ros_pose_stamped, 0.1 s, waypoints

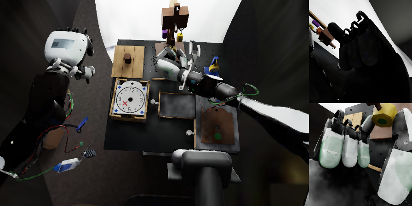R 614 41 74, 76 0 -65, -1 -100 -2, 30, tips 40 99 69, 43 46 77, 23 76 1, 39 72 -12, 53 71 -25. L 444 293 248, 36 -55 -75, 92 10 37, 28, tips 33 -100 75, 36 -49 83, 15 -76 10, 30 -76 -4, 44 -76 -15. Camera 114 81 784, 36 2 -93, 6 -100 0
right_pose: {position: {x: 0.6137, y: 0.0408, z: 0.0745}, orientation: {x: -0.907, y: 0.012, z: -0.421, w: 0.008}}
right_gripper: {position: 0.0303}
right_thumb: {thumb_x: 0.0401, thumb_y: 0.0993, thumb_z: 0.0687}
right_index: {index_x: 0.0433, index_y: 0.0464, index_z: 0.0769}
right_middle: {middle_x: 0.0231, middle_y: 0.0757, middle_z: 0.0005}
right_ring: {ring_x: 0.0388, ring_y: 0.0722, ring_z: -0.0117}
right_little: {little_x: 0.0529, little_y: 0.0710, little_z: -0.0254}
left_pose: {position: {x: 0.4444, y: 0.2931, z: 0.2479}, orientation: {x: 0.669, y: 0.655, z: -0.067, w: 0.346}}
left_gripper: {position: 0.0283}
left_thumb: {thumb_x: 0.0333, thumb_y: -0.0996, thumb_z: 0.0755}
left_index: {index_x: 0.0361, index_y: -0.0487, index_z: 0.0828}
left_middle: {middle_x: 0.0148, middle_y: -0.0764, middle_z: 0.0099}
left_ring: {ring_x: 0.0305, ring_y: -0.0762, ring_z: -0.0038}
left_little: {little_x: 0.0439, little_y: -0.0764, little_z: -0.0148}

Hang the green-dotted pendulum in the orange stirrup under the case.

right_pose: {position: {x: 0.6195, y: 0.0434, z: 0.0768}, orientation: {x: -0.906, y: 0.013, z: -0.423, w: 0.014}}
right_gripper: {position: 0.0000}
right_thumb: {thumb_x: 0.0401, thumb_y: 0.0994, thumb_z: 0.0687}
right_index: {index_x: 0.0433, index_y: 0.0463, index_z: 0.0770}
right_little: {little_x: 0.0533, little_y: 0.0711, little_z: -0.0249}
left_pose: {position: {x: 0.4437, y: 0.2950, z: 0.2470}, orientation: {x: 0.667, y: 0.658, z: -0.068, w: 0.343}}
left_gripper: {position: 0.0333}
left_thumb: {thumb_x: 0.0334, thumb_y: -0.0988, thumb_z: 0.0753}
left_index: {index_x: 0.0361, index_y: -0.0489, index_z: 0.0828}
